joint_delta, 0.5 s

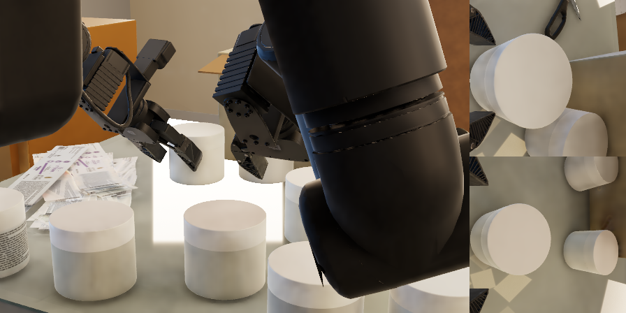R joints -1 -20 23 -126 -64 56 -63, 434 -109 99, 69 2 -72, 2 -100 0, 108. L joints -23 23 -22 -91 39 53 17, 597 194 41, 70 -12 -70, -17 -99 0, 77. Camera -359 -398 397, 85 43 -30, 45 -89 0

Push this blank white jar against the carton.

R449494543607544438567501 L406458466644464471458498
